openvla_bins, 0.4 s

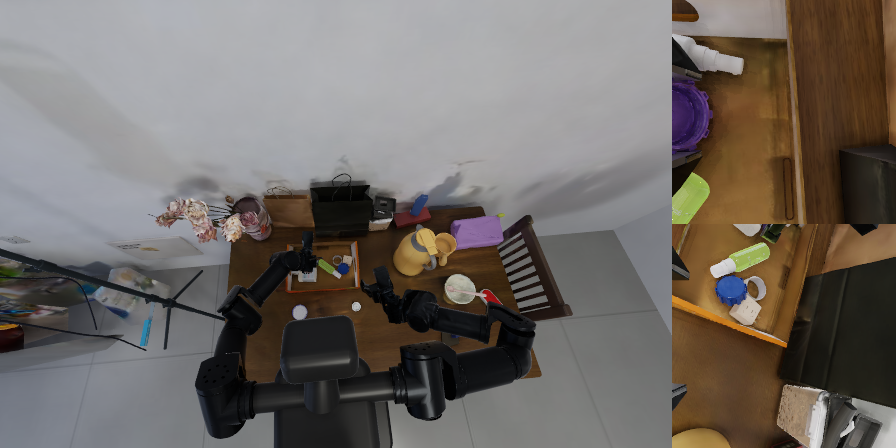R 149 224 1128, -22 -29 93, 94 -30 13, 79. L -133 184 1320, -7 18 98, 100 2 7, 55. Camera 1308, -2 -42 -91

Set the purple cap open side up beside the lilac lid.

128 128 128 128 128 128 188 127 112 95 128 128 128 118
